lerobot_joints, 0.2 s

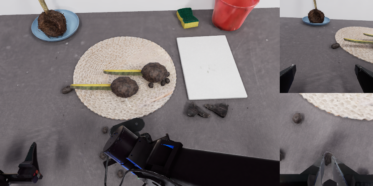R joints 59 103 59 -17 22 32, 263 12 39, 53 20 -83, 36 -93 0, 11. L joints -1 2 0 -11 2 -3, 235 295 113, 97 -5 -24, -4 -100 6, 92. Camera 75 -4 602, 53 -1 -84, -3 -100 0
{"right_j1.pos": 59.2, "right_j2.pos": 103.4, "right_j3.pos": 59.1, "right_j4.pos": -17.0, "right_j5.pos": 22.1, "right_j6.pos": 31.8, "right_grip.pos": 12, "left_j1.pos": -0.6, "left_j2.pos": 1.8, "left_j3.pos": 0.0, "left_j4.pos": -11.5, "left_j5.pos": 2.5, "left_j6.pos": -2.7, "left_grip.pos": 100}

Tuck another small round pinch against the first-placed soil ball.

{"right_j1.pos": 58.9, "right_j2.pos": 103.2, "right_j3.pos": 59.2, "right_j4.pos": -16.9, "right_j5.pos": 22.0, "right_j6.pos": 31.6, "right_grip.pos": 7, "left_j1.pos": -0.6, "left_j2.pos": 1.8, "left_j3.pos": 0.0, "left_j4.pos": -11.5, "left_j5.pos": 2.5, "left_j6.pos": -2.7, "left_grip.pos": 100}
